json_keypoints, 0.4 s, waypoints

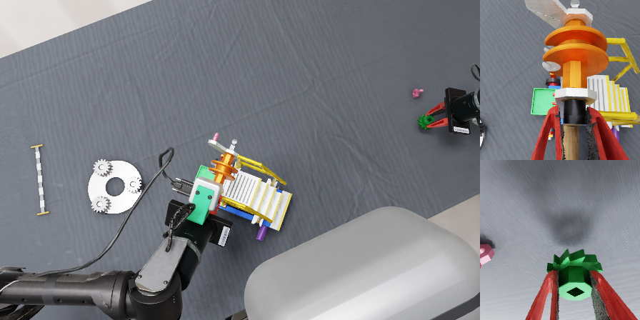R 285 -506 56, 14 23 -96, -88 48 -1, 24. L 317 77 265, 48 -51 -71, -73 -68 0, 16. Camera 217 68 923, 21 -10 -97, -44 -90 0
{"right": {"points": [268.6, -533.5, 171.7, 304.7, -516.2, 56.4, 266.2, -495.2, 55.9]}, "left": {"points": [258.9, 138.8, 350.1, 303.6, 65.2, 264.7, 329.8, 89.7, 264.8]}}

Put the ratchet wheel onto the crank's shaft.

{"right": {"points": [294.5, -504.9, 192.0, 316.5, -464.8, 80.7, 296.7, -463.2, 79.1]}, "left": {"points": [258.9, 138.7, 350.2, 309.4, 70.6, 264.7, 324.0, 84.3, 264.7]}}
